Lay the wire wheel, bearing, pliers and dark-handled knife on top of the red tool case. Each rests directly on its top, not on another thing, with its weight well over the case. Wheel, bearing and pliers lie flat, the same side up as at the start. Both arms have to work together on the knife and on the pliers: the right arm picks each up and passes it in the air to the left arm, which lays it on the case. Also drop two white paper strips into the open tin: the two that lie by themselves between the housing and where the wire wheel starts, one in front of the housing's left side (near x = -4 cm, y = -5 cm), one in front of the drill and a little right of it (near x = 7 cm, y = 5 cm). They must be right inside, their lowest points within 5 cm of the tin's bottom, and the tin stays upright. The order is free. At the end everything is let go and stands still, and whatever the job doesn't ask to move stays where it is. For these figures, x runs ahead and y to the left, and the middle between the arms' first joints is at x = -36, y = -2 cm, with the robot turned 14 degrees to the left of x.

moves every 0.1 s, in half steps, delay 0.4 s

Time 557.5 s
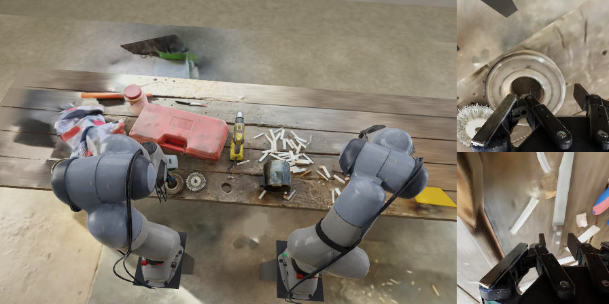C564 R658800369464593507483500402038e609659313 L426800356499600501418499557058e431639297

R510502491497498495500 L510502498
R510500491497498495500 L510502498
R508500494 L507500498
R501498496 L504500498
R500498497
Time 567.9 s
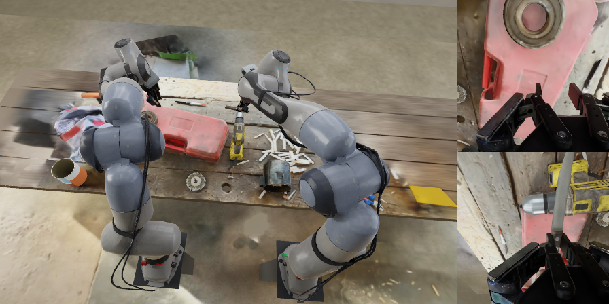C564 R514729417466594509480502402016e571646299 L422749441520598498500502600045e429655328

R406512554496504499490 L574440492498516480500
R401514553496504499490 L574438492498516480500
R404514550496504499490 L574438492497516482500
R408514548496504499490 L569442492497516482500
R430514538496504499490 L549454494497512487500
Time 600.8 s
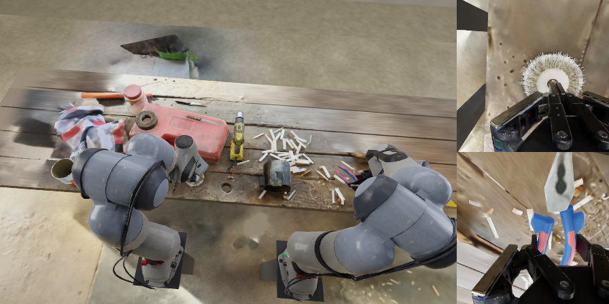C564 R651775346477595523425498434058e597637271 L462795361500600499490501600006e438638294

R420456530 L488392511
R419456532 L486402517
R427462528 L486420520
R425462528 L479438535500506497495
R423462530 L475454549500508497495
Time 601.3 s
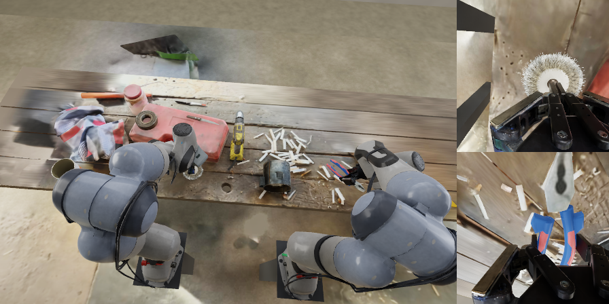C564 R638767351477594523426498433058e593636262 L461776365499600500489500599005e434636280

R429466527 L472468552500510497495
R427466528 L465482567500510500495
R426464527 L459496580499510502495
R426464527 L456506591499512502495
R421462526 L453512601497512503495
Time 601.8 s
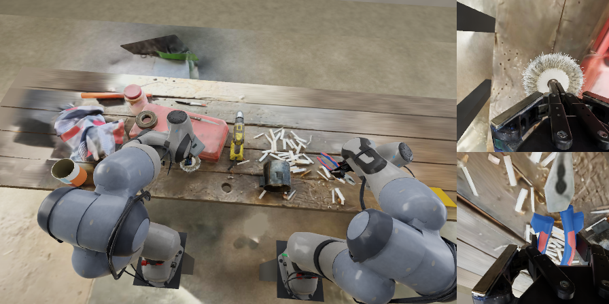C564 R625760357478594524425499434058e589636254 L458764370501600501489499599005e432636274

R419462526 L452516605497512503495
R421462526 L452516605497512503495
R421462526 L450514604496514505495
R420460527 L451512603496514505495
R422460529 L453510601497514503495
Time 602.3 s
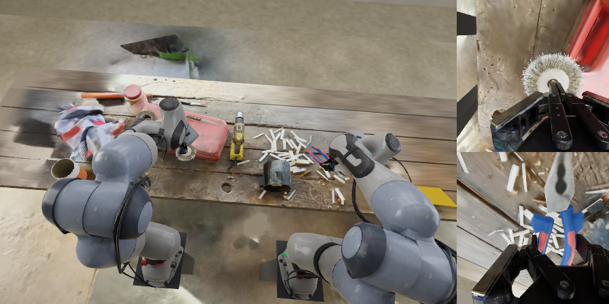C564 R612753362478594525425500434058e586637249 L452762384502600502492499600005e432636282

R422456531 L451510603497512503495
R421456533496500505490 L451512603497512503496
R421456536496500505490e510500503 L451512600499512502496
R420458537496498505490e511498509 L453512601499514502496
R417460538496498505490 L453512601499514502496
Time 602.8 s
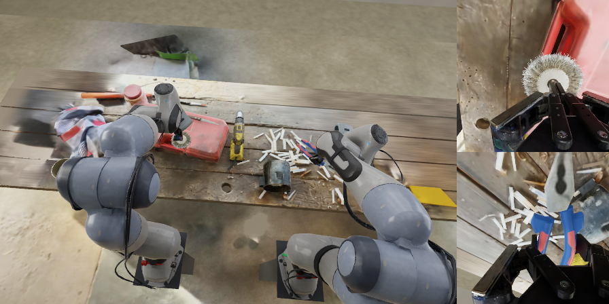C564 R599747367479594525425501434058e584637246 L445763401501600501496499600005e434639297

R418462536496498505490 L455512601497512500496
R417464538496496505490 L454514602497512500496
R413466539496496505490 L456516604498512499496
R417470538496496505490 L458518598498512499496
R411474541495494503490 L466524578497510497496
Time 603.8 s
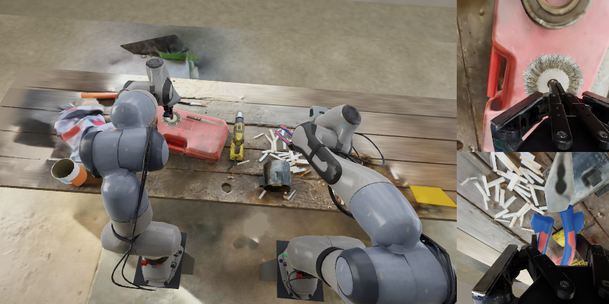C564 R570732376478594526428502431058e582637246 L431765433499600500505500600005e434650322

R403506557491490505490 L493538512499506494496
R399508559491488505490 L493538512501504496496
R406508557491488505490 L493534515502504494496
R400512558491488505490 L494526513504504495496
R396514559492486504490 L494520513504504495496
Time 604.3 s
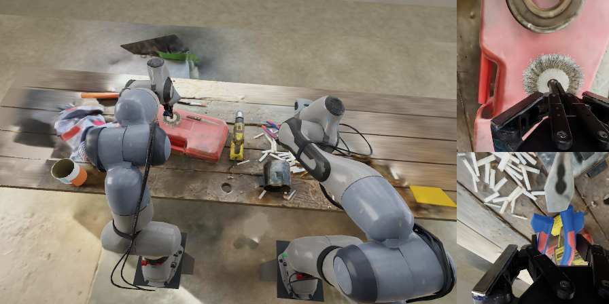C564 R558729381477594525431503428058e581636250 L431769434498600499506501600005e434654326

R403516555492488504490 L495514512502504494496
R399518556492486504490 L495510512502504494530
R397520558492486504490 L494510511502504494530
R406520557492486504490 L494510511501504496529
R403522557492486501490 L495482509501504496516
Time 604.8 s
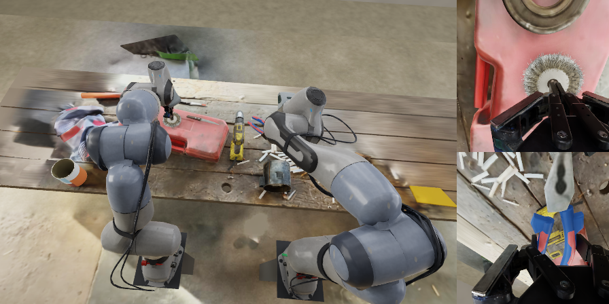C564 R543728387475594523437502422058e580636259 L430772435498600499505501600005e434655328

R403524557492486501490 L501452506
R403524555492486501490 L503430503
R397526555490484502490 L517414488498504493540
R392526556490484502490 L528406476496506489540
R400526552490486502490 L530416470495506488540
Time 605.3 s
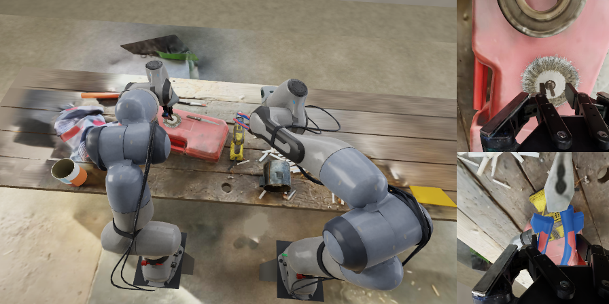C564 R529728393474594521444503417058e578636268 L429771437500600501507499600034e433654327

R398528553492486501490 L539422459494508482539
R398528553492486501490 L547426456494510476526
R401530550492486501490 L551432454494510476512
R397530552490486502490 L554430451493512474500
R395532551490486502490 L556428451493512474500
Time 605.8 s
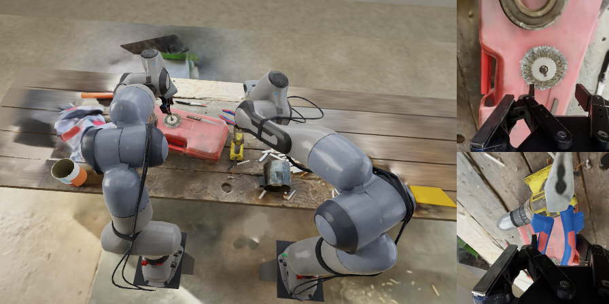C564 R512728399472594518453503412058e575638280 L434755436508600500510500599081e432651322

R398532551492486501490 L555430452493512474500
R395534551490486500490 L555428452492512475500
R395536551490486500490 L555428452492512475500
R399536549492486501490 L551432454494510476500
R419536542492490501490 L536450463496508483500
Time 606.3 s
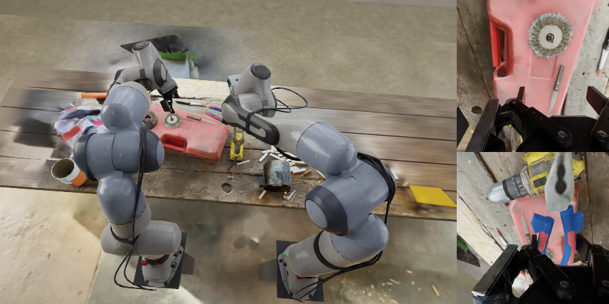C564 R499728404471594516460503408058e571642290 L444743430523597496517500599088e431647317

R428538537492492501490 L529460465496506486500
R436538533492492501490 L527466468495506488500
R440536528492494501490 L526468469495506488500
R443536525492494501490 L521470471496506489500
R447538523490494500490 L516474474495504491500
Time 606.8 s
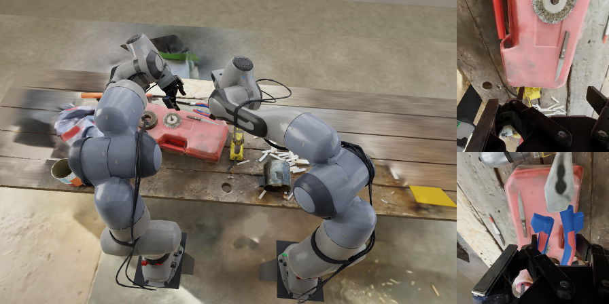C564 R486728410471595513467503406058e567647299 L452732425536593492523499597088e430645313

R449540520490496500490 L513476475495504493500
R453540519493496499490 L512478476495502493500
R453542519493496499490 L514480477497502495500
R456542515493496499490 L514480477497502495500
R459540515492496501490 L512482476497502495500
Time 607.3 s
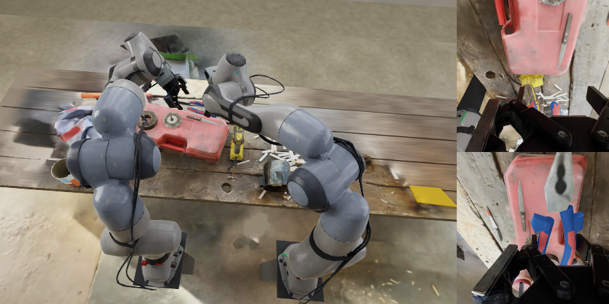C564 R481727413470595512471503404058e564650304 L456728423543590489526499597088e430644312

R463540513492498501490 L508486478
R470540511492498501490 L503490481
R471542510493498499490 L500494482
R474542507491498498490 L500494482
R472542505491498498490 L500496484
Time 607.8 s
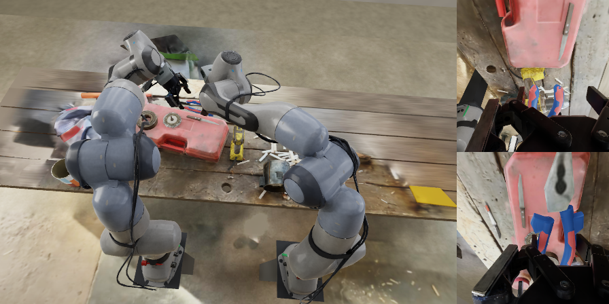C564 R478727414470595512472503404058e563652306 L459725422546588489527498596088e430644311

R475538508493500499490 L500498487
R480532512 L500500490
R491524511 L501502493
R499514507 L499504494
R506502502
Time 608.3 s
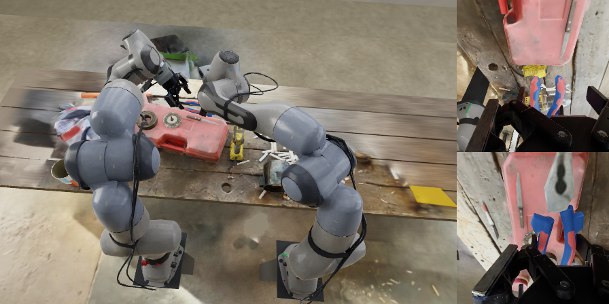C564 R475730414470595509473501404058e561654309 L459724420546588487528499596088e430644311

R507494498
R505492494
R504494493 L499500504
R505496491 L499500504
R506498492 L499500504
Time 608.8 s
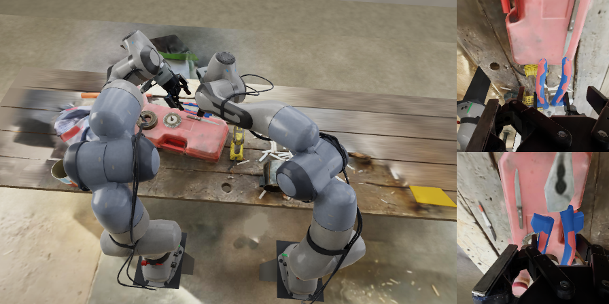C564 R474733416470595508472499404058e560657312 L459724419546588487528500596088e430643310

R506498492 L499500504
R506498492 L500500503
R506498492
R505500494
R505502494
R503502497
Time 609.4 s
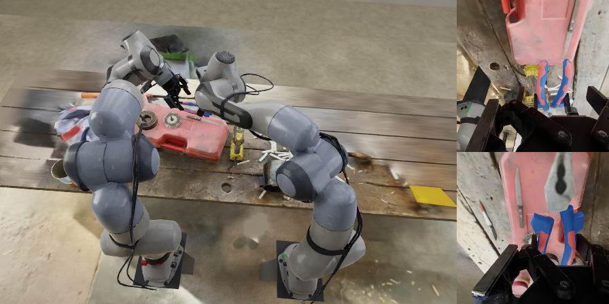C564 R474733416470595508473500404058e560657311 L459724419546588487527500596088e430643310

hold
hold
hold
hold
L511514499
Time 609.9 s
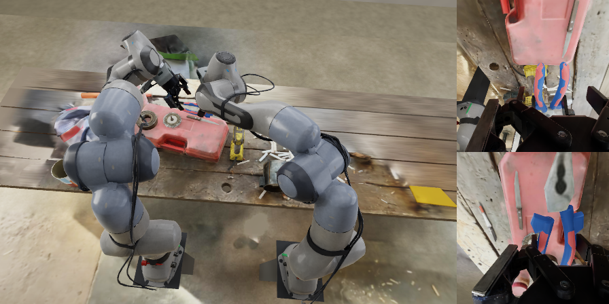C564 R475733415471595508473500404058e560656311 L459724419546588487527500596088e430643310

L518526497
R497500503 L524534494
R497500503 L524536494
L521530494
L517524496
L514518496
L514516496
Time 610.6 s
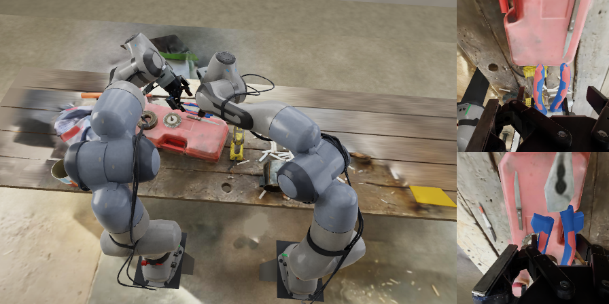C564 R475733415471595508473500404058e560656310 L461728419546588488527499596088e430643310

L515516497
L515516497
L511512499
L508506499
L504502501
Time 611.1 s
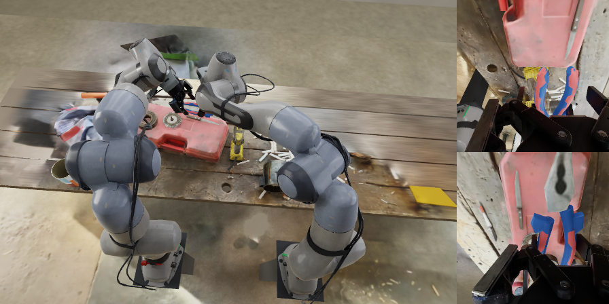C564 R475732415471595508472500404058e560656310 L463732418545588487527500596088e431643310

L504502501
L504502501
L504500501
L504502501
hold
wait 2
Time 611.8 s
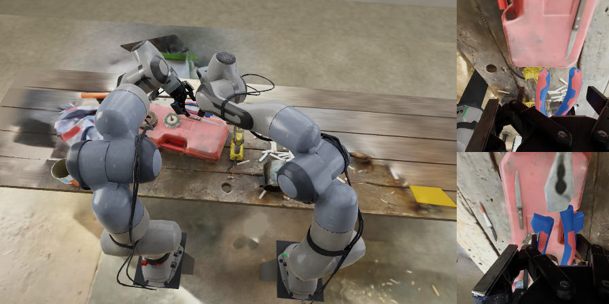C564 R475732415471595508472500404058e560656310 L464733418546588487527500596088e431643310

hold
hold
L497500500500500500460
L499500502500500500460
L499500502500502500460
L500500500500502500460
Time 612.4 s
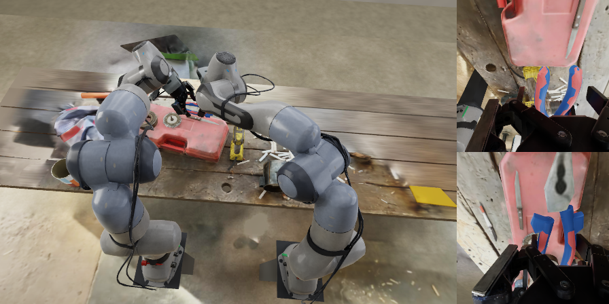C564 R475732415471595508472500404058e560656310 L465733418546588487527500596088e431643310

L500500500500502500460
L500500500500502500460
L500500500500502500460
hold
hold
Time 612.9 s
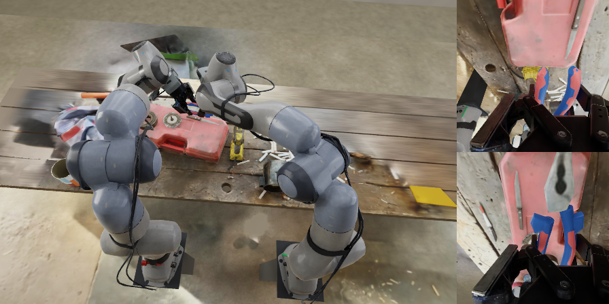C564 R475733415471595508472500404058e560656310 L465733418546588488527499596062e431643310

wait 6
R497500500499500502521
R499500502499500502521
R499500502499500502521
R500500500500498500516
R503504500 L497496503
R503506497 L496494502
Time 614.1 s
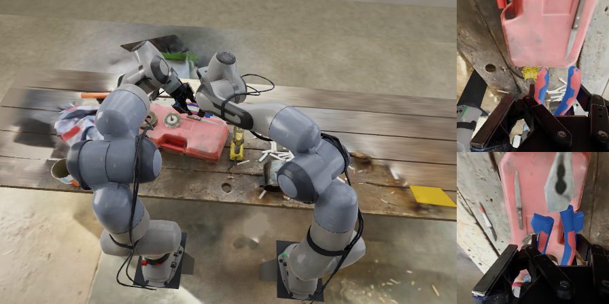C564 R474733415470595508472499404062e560656311 L465733418546588488527499596062e431643310

R503506497 L495492503
R504506498 L496494502
R504504498 L496494502
R504502498 L498496499
hold
hold
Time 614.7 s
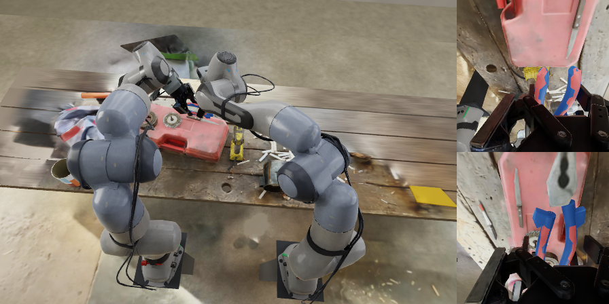C564 R474732415469595508472499404079e560656311 L465734418546588487528499596062e432644310

R521494494 L496528499
R537488489 L490558500
R544484487 L489568501
R558478480 L485590506
R567474470 L484600507
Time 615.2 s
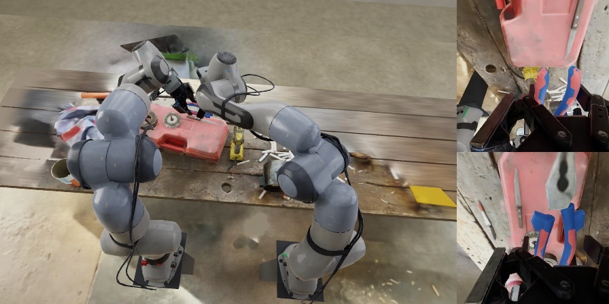C564 R474733415469595508473499404079e561656311 L465733418546588487528499596062e431644311

R561476465 L486588507
R563478459498504499500 L488590505
R567480457 L489592507
R560484459 L492578506
R564484460498504499500 L492584506
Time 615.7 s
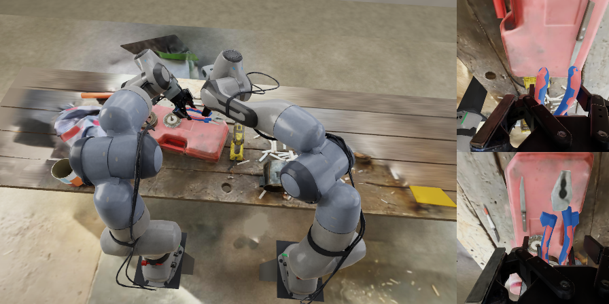C564 R481731416470595508474500404079e563654309 L462747418545588486528501596062e431646315

R569486461497506497500 L492590506
R562488463497506497500 L495578506
R566488464497506497500 L495586503
R569490464498508496500 L493590505
R565490466500508497500 L495578503
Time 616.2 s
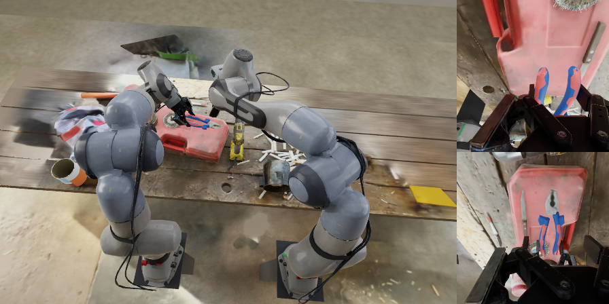C564 R490728413471595508472499404079e567650304 L459762419544589486528501596062e430650321

R572490463498508496500 L500566503
R579490461497508497500 L504552501
R586488459497508497500 L507532501
R591488459497510497500 L509516502
R591488459498510496500 L509508502504498495516
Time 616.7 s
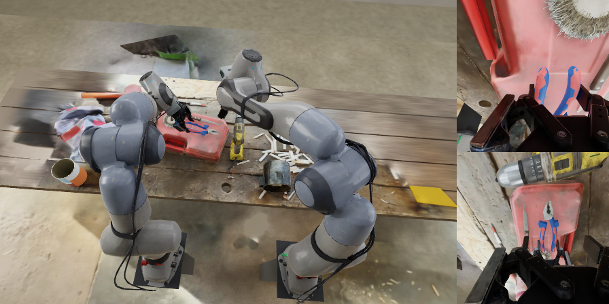C564 R500728411474596508469499405079e570646300 L457776419544589486528502596062e430654327

R591488456498510496500 L509504502504498495516
R583488457498510496500 L510474500504498495516
R579490459498510496500 L508444499503498497512
R566490461497508497500 L505430497
R570490462497508497500 L509432486
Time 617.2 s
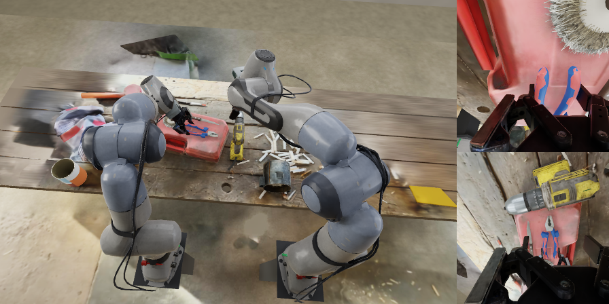C564 R514727409477597507465499406079e573643294 L457780420544589486528502596066e430655328

R576490462498508496500 L509444476500496503500
R584490461498510496500 L511466462501494506460
R590490460498510496500 L515484447500492510460
R586490459498510496500 L525500422500490516460
R577490460500508497500 L534508406503488521460
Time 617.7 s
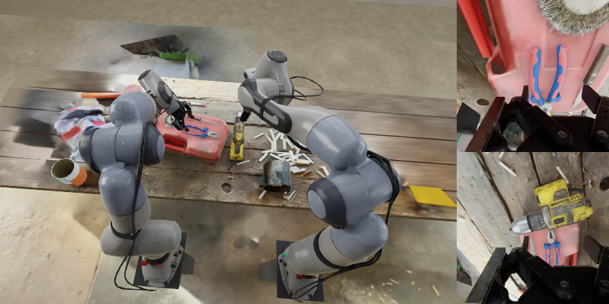C564 R525726406480598506461498408079e575641289 L458769421546588488528498596078e430652324

R568490462500508497500 L537512396505488522460
R565492463501508496500 L536510387505488525463
R563492464499508494500 L532508383507486526478
R563492464499508494500 L526508387508486528494
R568492465499506494500 L525508385510486526500
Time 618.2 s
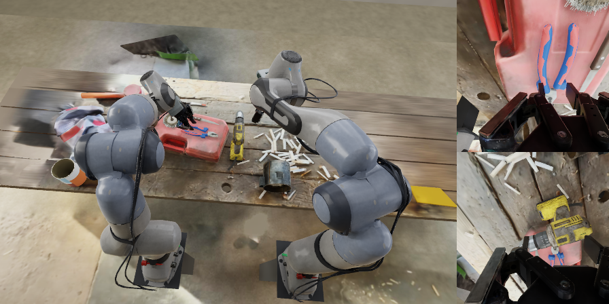C564 R538725403483598505457497410079e578639285 L463766413542590492524498597023e432646315

R571492465499506494500 L525508385510488526500
R571492465501506493500 L524506390510488526500
R571492465501508493500 L524506393510488526500
R571492465501508493500 L526506394511486525500
R571492465499506492500 L526506397512486523500
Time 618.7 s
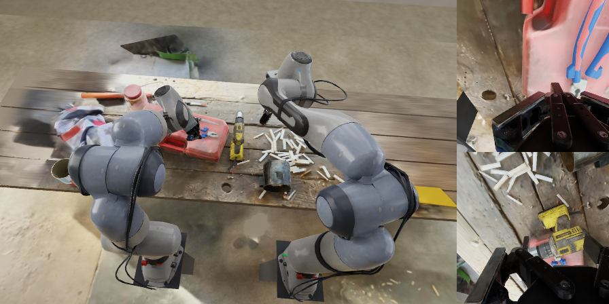C564 R546725401484599504454496411079e579638282 L471767396530595498518496598000e436640300

R572492463499506492500 L531508401512488523500
R571492465499506492500 L536508403513488521500
R571494465502506491500 L538510410513488521500
R571494465502506491500 L546514419513490519500
R569494464501506493500 L554520428514492517500
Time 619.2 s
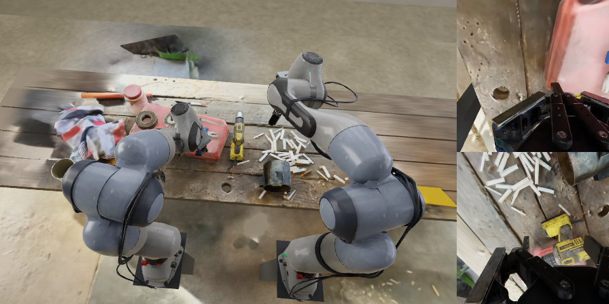C564 R556724399486599503451496413079e580638279 L479769379518598504511494599000e438637286

R568492462499506492500 L557524438514492514500
R569492464499506492500 L565530453514494511500
R569492464499506492500 L572534463514494509500
R568492465501506493500 L576538474512496507500
R568492465501506493500 L581548487510496503500
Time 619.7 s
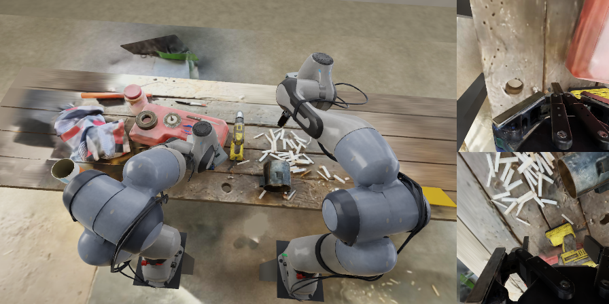C564 R566724397488599503448496415079e582637277 L490771365506599510506489599000e440636278

R568492462501506493500 L588552497507498501500
R566492461499506492500 L594554505505498497500
R566492461499506492500 L602556509502498494500
R565494463499508492500 L607558508504498493500
R565494463501506493500 L608556504501500493500
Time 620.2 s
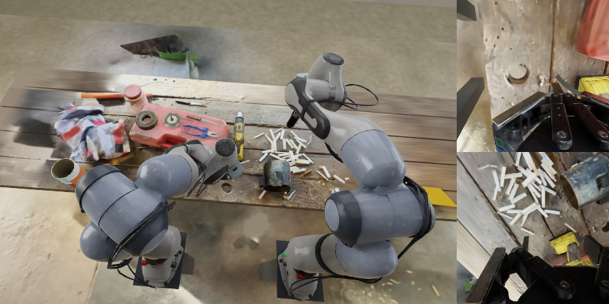C564 R576723395491600502445496416079e583637275 L503775360499598520505480598000e444637283

R568494462501506493500 L605560512506500492500
R570492462499506492500 L599562522511500496500
R563492461499506492500 L579556527514498499500
R563492461501506493500 L564556542521496499500
R562492463501506493500 L548552555527496499500
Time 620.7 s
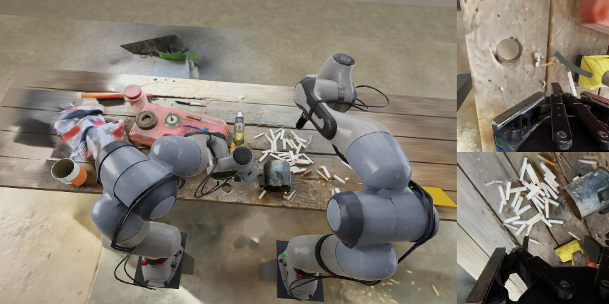C564 R587723393494600501442497419079e584637274 L521784363501596526505474596000e449642301

R559492463501506493500 L537546559528496497500
R544494466499504494500 L529536540520498498500
R538494467499504494500 L523532532515498497500
R534494468499504494500 L518526528515500497500
R536494470501504493500 L514524527515500497500
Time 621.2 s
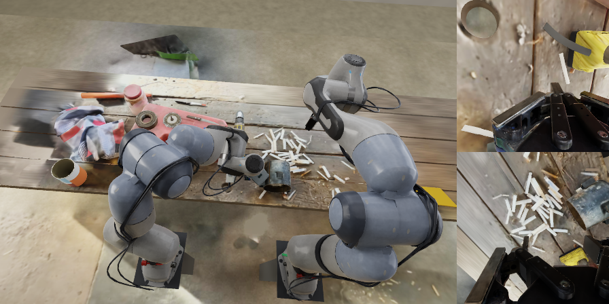C564 R595722391496600500439498420079e585636273 L529791372501592540503460592000e455649312

R533494470502504494500 L512524520514500499500
R530494470 L511524515511500499500
R527494470 L512524510510500498500
R527494470 L514524509508500499500
R526494472499502494500 L512524507508500499500
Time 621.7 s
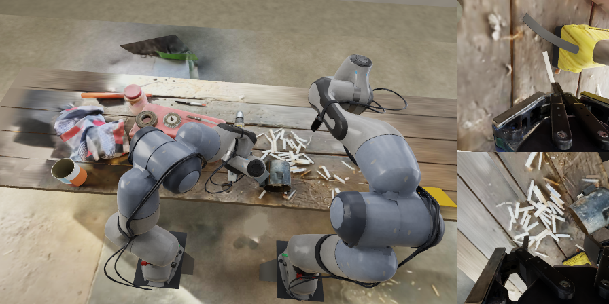C564 R600722390497600499438498422079e585636272 L530793380500587549501451587000e459653316

R526494472 L513524506508500499500
R523494472 L513522500507502498500
R519494474 L512520495
R518494476 L510518491
R515494476 L509516489
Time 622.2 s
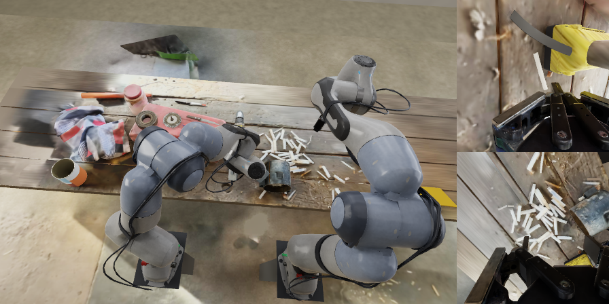C564 R602722389498600499437498422079e585636272 L530795384499584555500445584000e461655318

R515494476 L510514488
R515494476 L510514488
R511494478 L508512491
R505496481 L504506495
R502498488
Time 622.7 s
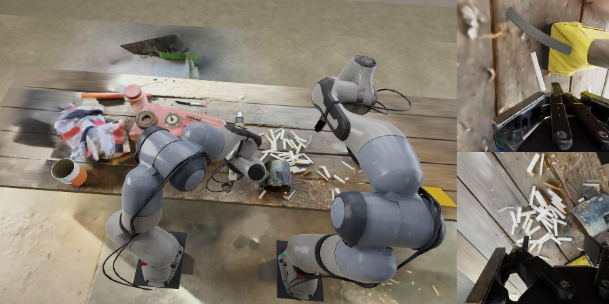C564 R603722388498600499437498422079e585636271 L531796385500583556501444583000e462656319

R498500496
L497496503
R499504507
R498504509
R500502510
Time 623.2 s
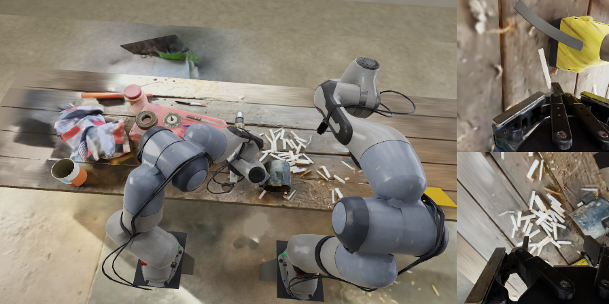C564 R605721385499600499437499422079e585636269 L532798383500583556501444583000e463656319

R500502510
R500502510
R500502510
R501502508
R499504507
R501504506
R501504506
R502502504
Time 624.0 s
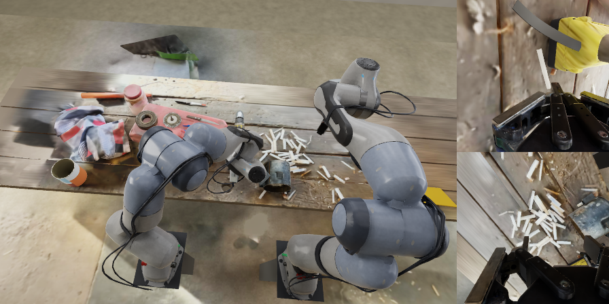C564 R605721385499600500437499422079e585636268 L532797384501583556501444583000e463656319

R502500504
hold
R500496503
R502496501
hold
hold
